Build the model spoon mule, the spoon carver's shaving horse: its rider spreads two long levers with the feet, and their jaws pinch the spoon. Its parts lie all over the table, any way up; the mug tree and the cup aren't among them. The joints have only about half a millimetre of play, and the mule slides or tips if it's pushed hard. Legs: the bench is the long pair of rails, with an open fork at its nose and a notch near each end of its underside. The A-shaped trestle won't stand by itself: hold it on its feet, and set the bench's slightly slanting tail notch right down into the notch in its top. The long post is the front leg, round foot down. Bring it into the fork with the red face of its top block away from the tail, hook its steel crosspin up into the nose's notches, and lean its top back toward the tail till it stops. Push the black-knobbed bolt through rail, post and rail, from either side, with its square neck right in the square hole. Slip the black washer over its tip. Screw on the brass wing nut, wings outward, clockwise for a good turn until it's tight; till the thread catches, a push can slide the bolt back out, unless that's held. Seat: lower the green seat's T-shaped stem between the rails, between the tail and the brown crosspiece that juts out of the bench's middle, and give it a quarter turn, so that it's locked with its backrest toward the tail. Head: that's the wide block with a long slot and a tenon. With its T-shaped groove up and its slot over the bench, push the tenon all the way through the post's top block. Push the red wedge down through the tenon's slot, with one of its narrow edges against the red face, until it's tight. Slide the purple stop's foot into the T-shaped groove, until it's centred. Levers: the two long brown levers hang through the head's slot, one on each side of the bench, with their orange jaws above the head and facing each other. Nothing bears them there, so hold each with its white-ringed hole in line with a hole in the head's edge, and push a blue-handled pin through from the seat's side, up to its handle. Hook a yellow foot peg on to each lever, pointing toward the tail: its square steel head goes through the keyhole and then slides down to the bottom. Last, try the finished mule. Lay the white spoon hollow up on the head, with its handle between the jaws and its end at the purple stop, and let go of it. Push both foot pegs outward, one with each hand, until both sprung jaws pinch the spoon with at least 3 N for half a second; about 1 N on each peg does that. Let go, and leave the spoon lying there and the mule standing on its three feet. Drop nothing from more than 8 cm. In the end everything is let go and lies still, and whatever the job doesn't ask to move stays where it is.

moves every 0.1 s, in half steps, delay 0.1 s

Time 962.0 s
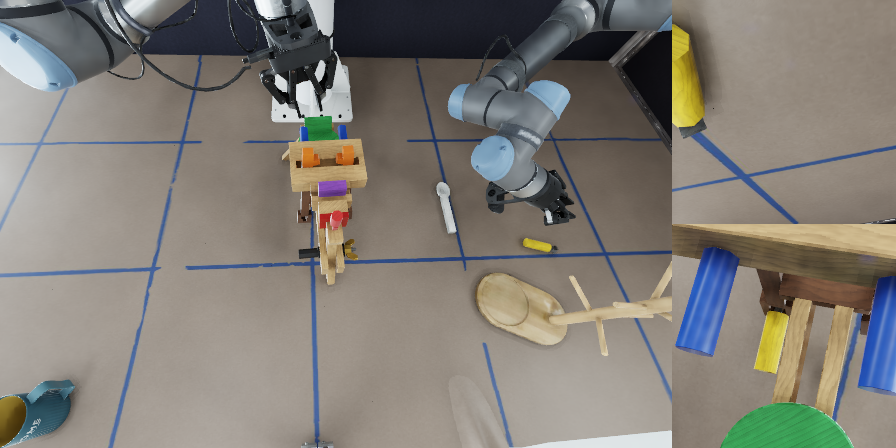C565 R495607361518598491406515468041 L653647328585552489519490598034

L445520429495506560500
L453510441495506547500
L466504456496506535500
L479500471498504521500
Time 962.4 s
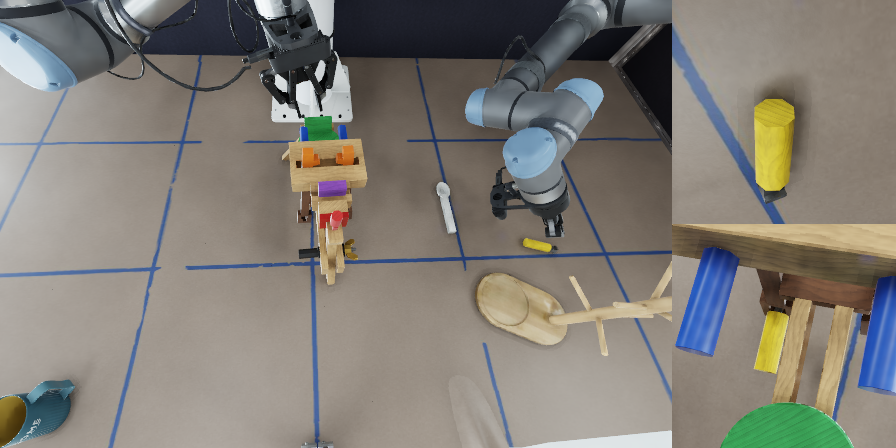C565 R495607361518598491406515468041 L646650319568572486522497597034

L490498482500502513500
L497498488500502506500
L500498494
L503498495
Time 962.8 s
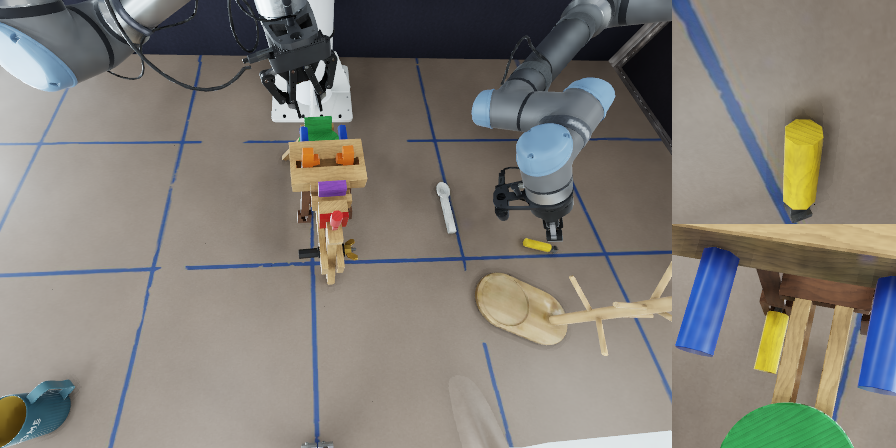C565 R495607361518598491406515468041 L643650317562577485524500597034

L503498497
L503498497
L504498499
hold
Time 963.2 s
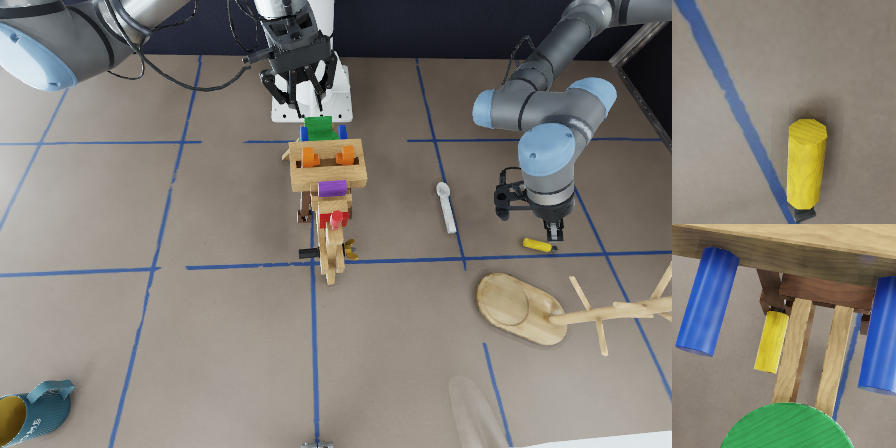C565 R495607361518598491406515468041 L643650316562577485524500597034

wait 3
L499512504503500510500
L497532509508500527500
L493542512511502536500
L493536511510502533500
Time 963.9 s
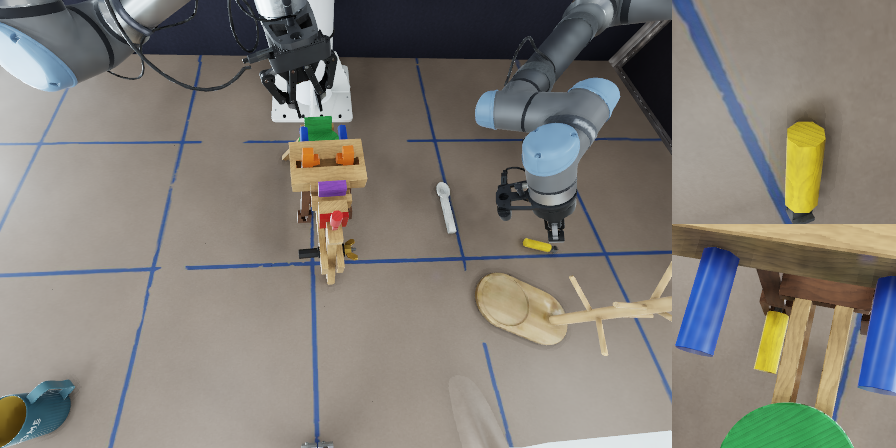C565 R495607361518598491406515468041 L644651317559580486524500597034

L494526508507502525500
L495514504504502513500
L499506502502502508500
L498504501
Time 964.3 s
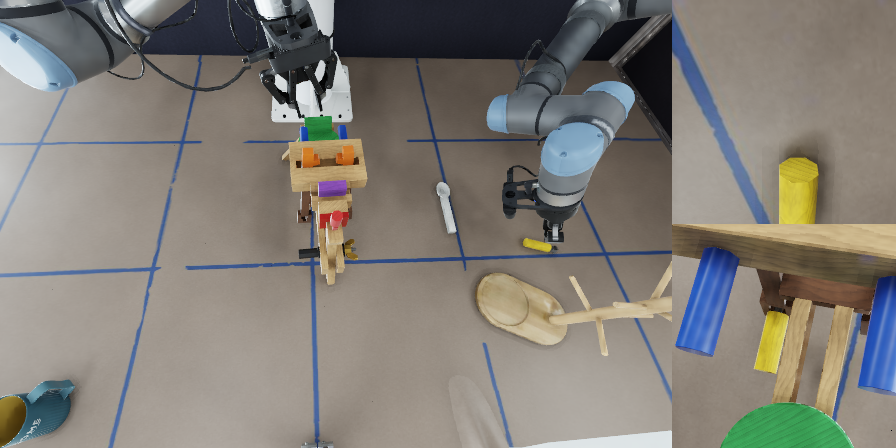C565 R495607361518598491406515468041 L643655318549586488525499597034

hold
hold
hold
L512522497
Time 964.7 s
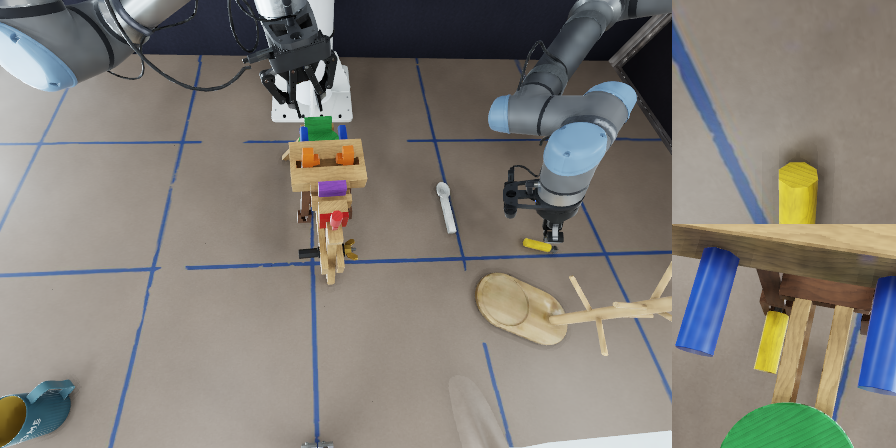C565 R495607361518598491406515468041 L643655318548587488526499597034

L535564490
L548584488
L541576492
L528554496
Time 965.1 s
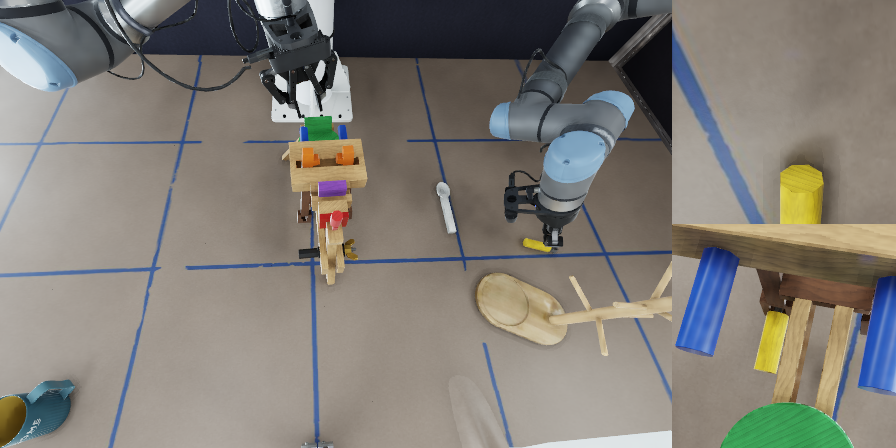C565 R495607361518598491406515468041 L646661317548587488525499597034

L514532498
L506516498
L500508500
L498504501
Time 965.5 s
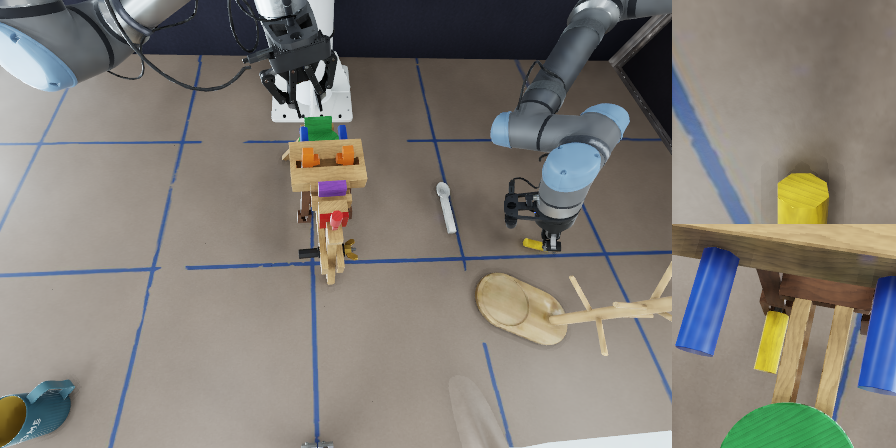C565 R495607361518598491406515468041 L649666316548587488525499597034

L496502499
hold
hold
hold
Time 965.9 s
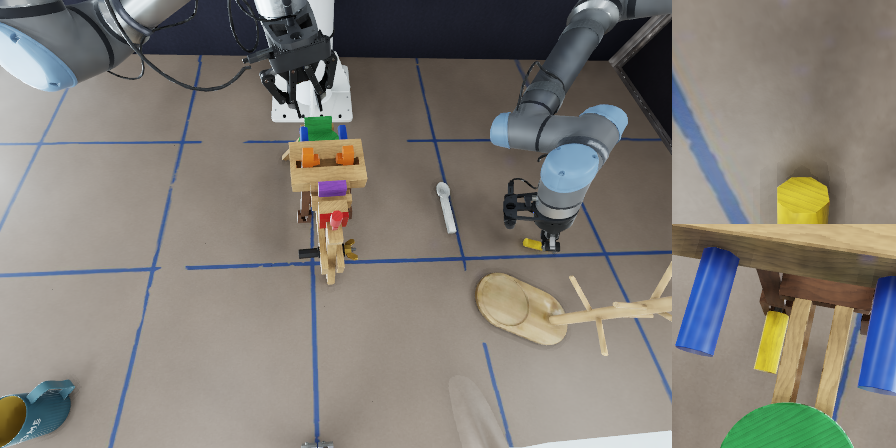C565 R495607361518598491406515468041 L649666316548587488526499597034

hold
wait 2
L504504501500500500508
L508510500500500500508
L512520498500500500508
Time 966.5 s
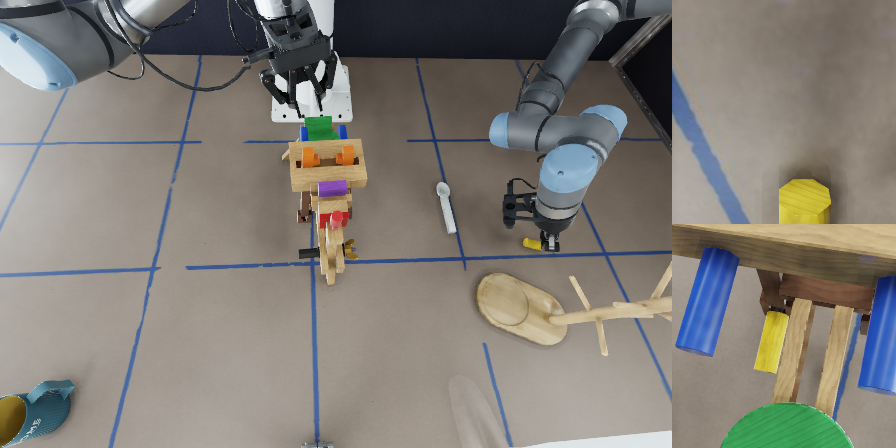C565 R495607361518598491406515468041 L649666316548587488526499597034

L516528497500500500508
L518532497500500500505
L519536494
L517532495
